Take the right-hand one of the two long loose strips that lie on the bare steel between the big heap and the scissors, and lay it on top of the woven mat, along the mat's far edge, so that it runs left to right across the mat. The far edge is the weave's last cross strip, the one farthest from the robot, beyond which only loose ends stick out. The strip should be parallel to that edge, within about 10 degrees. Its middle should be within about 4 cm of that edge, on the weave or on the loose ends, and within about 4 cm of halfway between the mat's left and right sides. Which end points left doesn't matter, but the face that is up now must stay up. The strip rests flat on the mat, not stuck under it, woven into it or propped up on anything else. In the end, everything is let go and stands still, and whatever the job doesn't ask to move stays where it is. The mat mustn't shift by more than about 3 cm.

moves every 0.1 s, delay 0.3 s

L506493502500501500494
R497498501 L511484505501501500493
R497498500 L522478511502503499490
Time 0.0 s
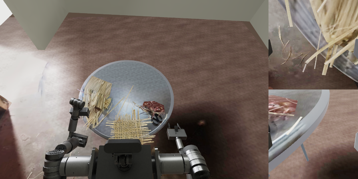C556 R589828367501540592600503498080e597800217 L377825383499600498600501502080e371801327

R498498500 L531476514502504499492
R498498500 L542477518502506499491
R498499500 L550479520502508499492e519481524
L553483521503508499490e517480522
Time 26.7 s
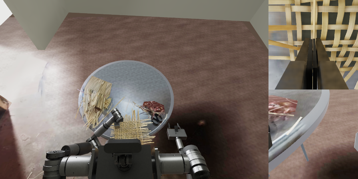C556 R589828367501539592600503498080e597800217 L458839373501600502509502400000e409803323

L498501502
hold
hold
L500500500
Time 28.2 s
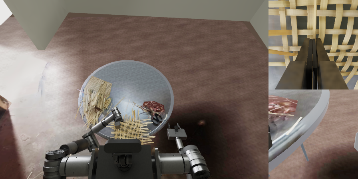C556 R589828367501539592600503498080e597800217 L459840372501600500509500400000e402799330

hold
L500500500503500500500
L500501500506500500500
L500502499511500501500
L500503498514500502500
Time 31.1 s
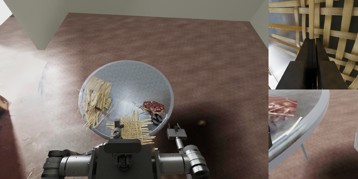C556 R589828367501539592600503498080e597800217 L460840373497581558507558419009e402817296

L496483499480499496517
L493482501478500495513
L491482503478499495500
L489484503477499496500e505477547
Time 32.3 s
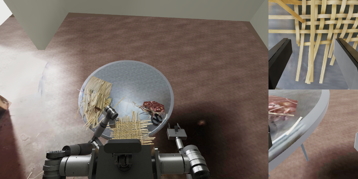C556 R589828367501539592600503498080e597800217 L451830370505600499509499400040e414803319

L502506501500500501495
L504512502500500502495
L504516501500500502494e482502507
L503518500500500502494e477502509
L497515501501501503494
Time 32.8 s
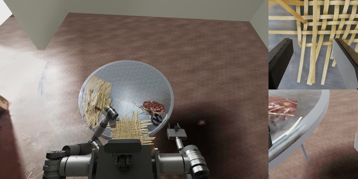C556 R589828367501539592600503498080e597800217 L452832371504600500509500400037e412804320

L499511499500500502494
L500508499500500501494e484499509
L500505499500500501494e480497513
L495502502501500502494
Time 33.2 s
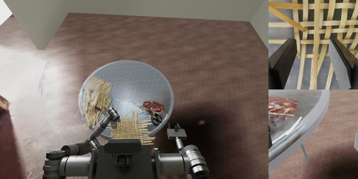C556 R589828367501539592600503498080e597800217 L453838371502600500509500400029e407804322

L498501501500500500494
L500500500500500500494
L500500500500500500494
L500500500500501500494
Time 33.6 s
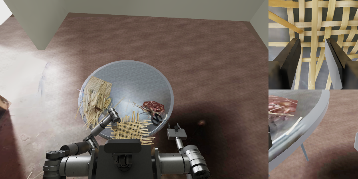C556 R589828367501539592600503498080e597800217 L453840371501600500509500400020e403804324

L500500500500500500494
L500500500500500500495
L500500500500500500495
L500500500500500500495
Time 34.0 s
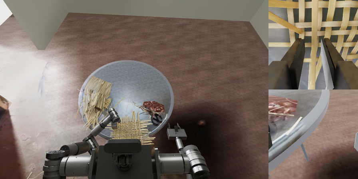C556 R589828367501539592600503498080e597800217 L452840371501600500509500400013e403804324

L500500500500500500495
L500500500500500500495
hold
hold
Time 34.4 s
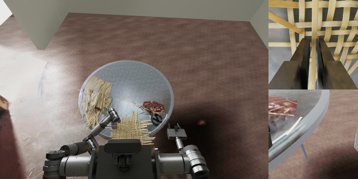C556 R589828367501539592600503498080e597800217 L452840371501600500509500400000e403804324

hold
L500501500500500500507
L500502500
L500502500e489497507
L500502500e486496510
L497502502
L499502501
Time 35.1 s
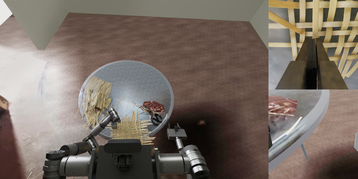C556 R589828367501539592600503498080e597800217 L453840370502600500509500400000e402804324

L500502500
Le492498505
L500502500e491497506
L500500500
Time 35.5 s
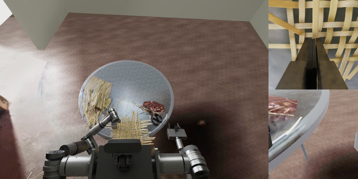C556 R589828367501539592600503498080e597800217 L453841371501600500509500400000e399803326

L500500500
hold
hold
L500500499
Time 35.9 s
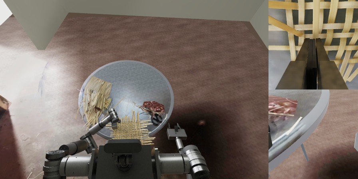C556 R589828367501539592600503498080e597800217 L453841371501600500509500400000e397802327

L500501498
L500501498
L500500497
L500500497
L501500498
L501500499e496498503
L500501499e495498503
hold
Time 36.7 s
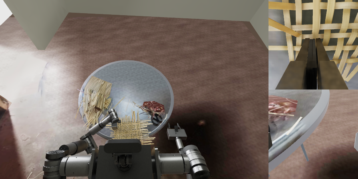C556 R589828367501539592600503498080e597800217 L453841370501600500509500400000e397802327

hold
hold
L500497500
L500495500
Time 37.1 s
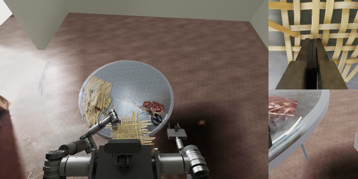C556 R589828367501539592600503498080e597800217 L453842370501600500509500400000e396802328

L500491500
L500488500
L498480500500500500540
L496472499500500500540
L491465498501500499521e494487517
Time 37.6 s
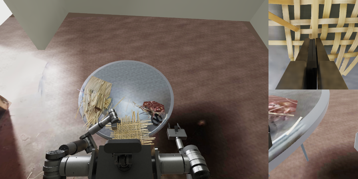C556 R589828367501539592600503498080e597800217 L452839369500600500509500400000e396801329

L486462497e488485520
L476465496
L471468494
L472476494e476491512
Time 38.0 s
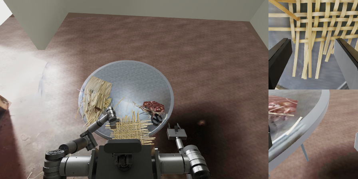C556 R589828367501539592600503498080e597800217 L449825367501600500509500400041e396798334

L474482494e469489513
L474488495
L479492496
L490497498e483494506
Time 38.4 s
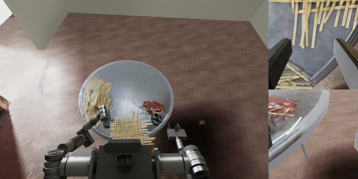C556 R589828367501539592600503498080e597800217 L437814364502600500509500400041e389794338

L497500500e487493506
L497499501
hold
hold
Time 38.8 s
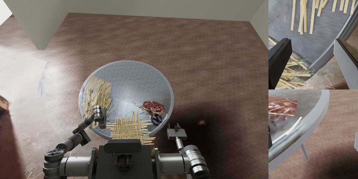C556 R589828367501539592600503498080e597800217 L432812363502600500509500400041e382793340

hold
hold
hold
hold
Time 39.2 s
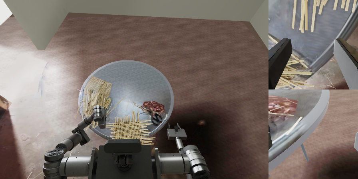C556 R589828367501539592600503498080e597800217 L432812363502600500509500400041e382792340

hold
hold
hold
hold
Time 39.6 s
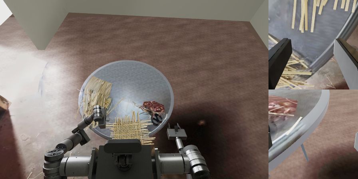C556 R589828367501539592600503498080e597800217 L432812363502600500509500400041e382792340

hold
hold
hold
hold
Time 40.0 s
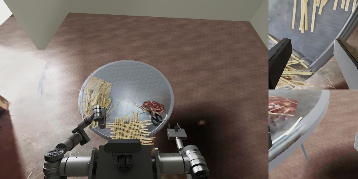C556 R589828367501539592600503498080e597800217 L432812363502600500509500400041e382792340

done
